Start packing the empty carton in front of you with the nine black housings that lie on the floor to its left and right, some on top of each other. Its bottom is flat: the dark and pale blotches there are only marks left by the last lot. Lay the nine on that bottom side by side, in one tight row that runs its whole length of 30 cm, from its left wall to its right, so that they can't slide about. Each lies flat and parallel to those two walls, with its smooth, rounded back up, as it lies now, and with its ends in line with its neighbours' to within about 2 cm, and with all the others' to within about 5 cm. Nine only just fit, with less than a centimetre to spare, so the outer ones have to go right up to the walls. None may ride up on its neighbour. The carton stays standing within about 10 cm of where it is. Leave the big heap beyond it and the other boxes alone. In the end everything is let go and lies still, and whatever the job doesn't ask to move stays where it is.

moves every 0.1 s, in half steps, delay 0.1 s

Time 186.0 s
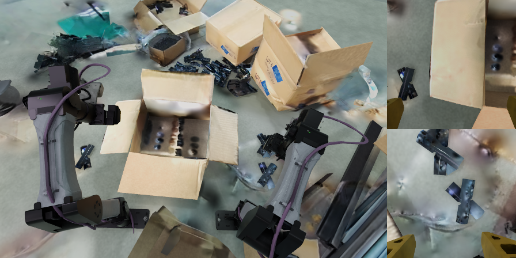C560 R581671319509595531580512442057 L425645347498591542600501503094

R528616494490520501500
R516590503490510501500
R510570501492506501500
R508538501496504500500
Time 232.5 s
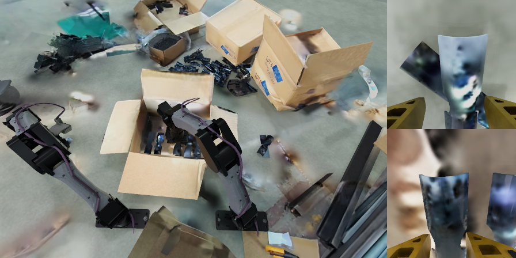C560 R486715352494600505598507481031 L351718349497600497595502468053

R507504491 L506504498
R504502494 L504502498
R504502494 L504502498
R504502494 L504502498
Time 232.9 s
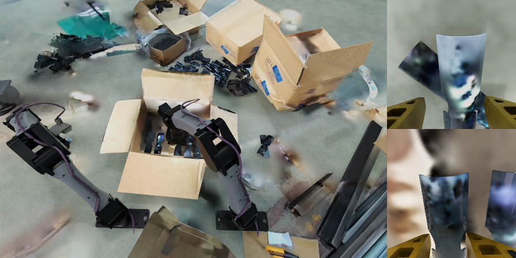C560 R487716351495600503598506481031 L351718349497600497595501468053

R504502494 L502502500
R504502494 L500502500
R504502494
R504502494
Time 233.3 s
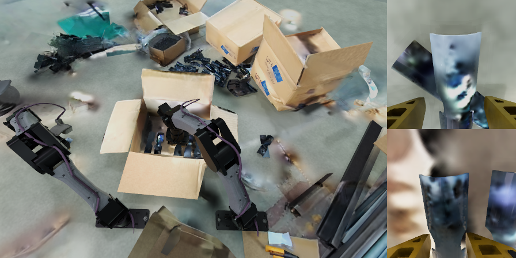C560 R487716351495600503598505481031 L352718349499600496595500468053

R504502494
R504502494
R504502494
R504502494
R504502494
R504502494498500498514 L498500502502500502467
R504502494498500498511 L498500502502500502467
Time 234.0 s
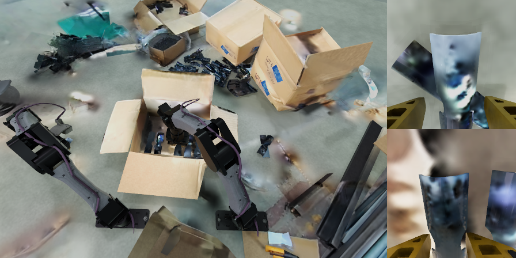C560 R487716351495600503598505481032 L352718348499600496595500468047

R502500498500500500507 L496502504502500504481
L498500502502502502490
R494482506506500506500 L498496500502502502490
R493464509509500507500 L498494502502500502490
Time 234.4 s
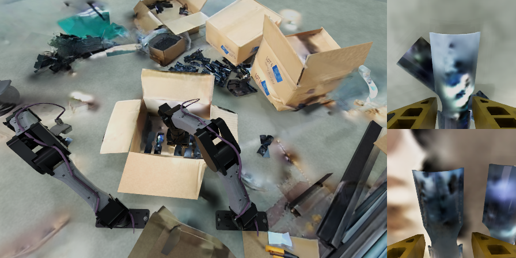C560 R488716350496600501598504481041 L352718349498600496595500468031

R493422509517500513500 L498470502507500508490
R493380511525500518500 L498446502509500511490
R493328517536500526500 L498398502517500519490
R490296527547500535500 L496352504524502526490
R514302529548504533500 L491304509531502536490
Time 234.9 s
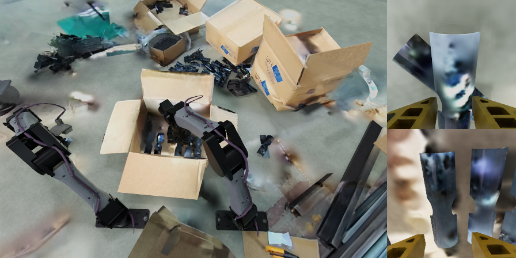C560 R489703348492600506598509481041 L353715348497600497595502468031

R540320529546506531500 L491282511535500540490
R582364528540512521500 L494300506533500538490
R620398528533516514500 L494324506528500534490
R644432526528520506504 L494362506524500526490
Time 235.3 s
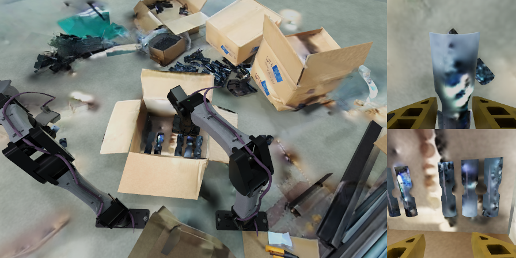C560 R497680348482596521595523479041 L351688349481597512593522470031

R652448526526518500500 L492390507520500523490
R654458525526518498508 L502418506515498517490
R656460527528516494506 L508434505515498513490
R658460527528516492507 L537438508517492511490
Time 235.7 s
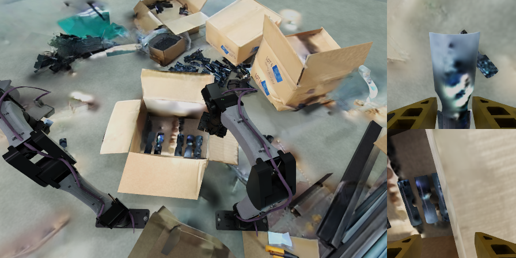C560 R524678348487596525591521466048 L351680349476596516591528471031

R658460527527516490500 L565440510519488509490
R660464529525516486500 L609444515522486502490
R662470529523516484500 L634444521526484502490
R666496529517516485500 L648448520528480498490
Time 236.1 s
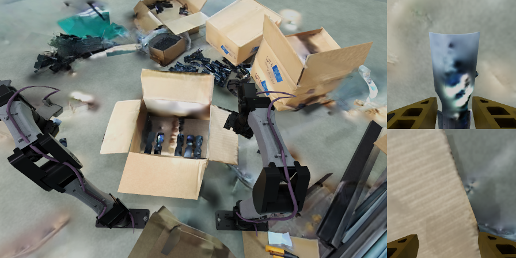C560 R550677348495596528586518453053 L364678349478596517593526474031

R670522530511516483500 L652452520530478496490
R661558531503516488500 L650454520530476492490
R649578534497514490500 L652460520529476488490
R619564534501510492500 L652462522527474484490
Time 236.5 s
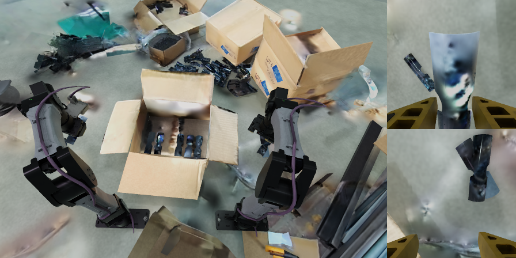C560 R575686346501598520579512440053 L391676351483596522596521480031

R595542536507506491500 L654466519527474480490
R563504540515502489500 L656466519525474478490
R545482543521500487500 L657468515522474474490
R535470544523498486500 L658468517520474473490
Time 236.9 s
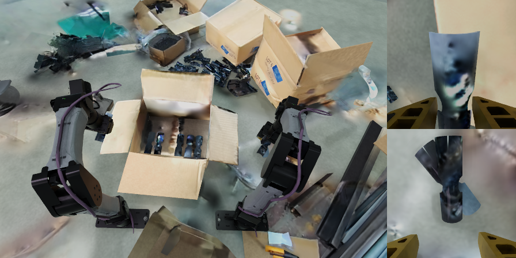C560 R585698345498599510575508435053 L418675354491596526598513485031

R533466544523500484500 L657470515516474471490
R533466544523500486500 L653470513514476471490
R533466544523500486500 L649470516512478471490
R531470538521500487500 L622470520510480475490
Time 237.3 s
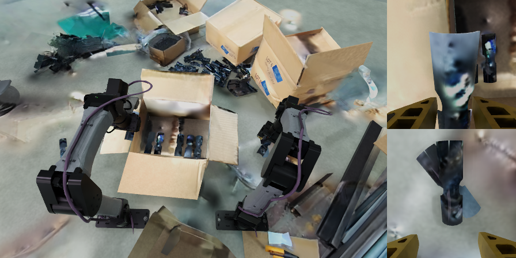C560 R586697346499599513576509435053 L445674355501596527599502489031

R522478527515500489500 L600470525511484479490
R513484515510500493500 L562468524513488485490
R507486508508500495500 L536466522515492491490
R502488504 L517464521518494493490
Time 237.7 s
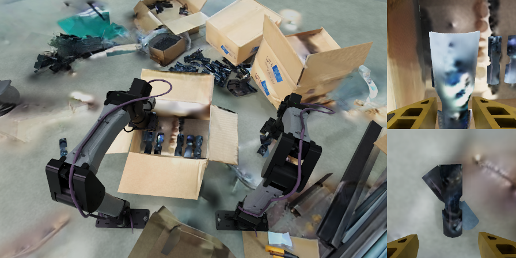C560 R589695350503598519576510436053 L460675355507597524600495493031

R500492500 L511464521518496495490
L509464521518496495490
R498506496 L507464522518498495490
R498506496 L507464522518498495490
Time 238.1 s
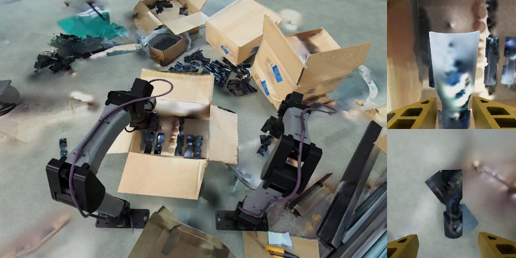C560 R589693351505597522576510436053 L461675355507597524600494495031

R498506496 L507464522518498497490
R498506496 L507468520516498497490
R498506496 L505476512512500497490
R498506496 L500484506508500497490
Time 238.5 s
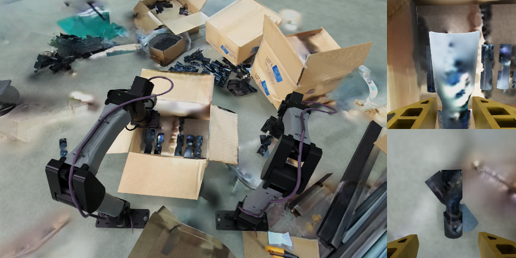C560 R589693351505597522576510436053 L462672357509595529600492495031

R498506496 L498488500
R498506496 L498492498
R498506496 L498496498
R498506496
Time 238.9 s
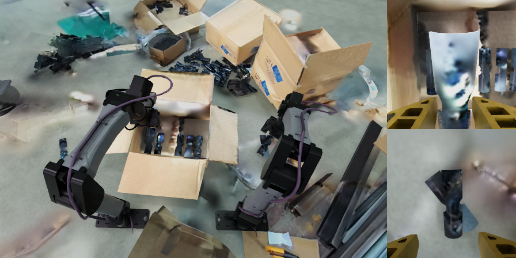C560 R589693351505597522576510436053 L463670358510594532599491495031

R498506496
R498504498
hold
hold
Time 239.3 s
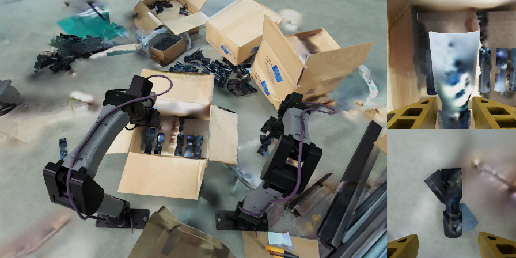C560 R589694350505598521576510436053 L463670358510594532599491495031

L504514500494500502490
L508528497490498503490
L520564497478498506490
L534600496464498508490
L546646497453498513490
L552672494449498518490
L546674495459498515490
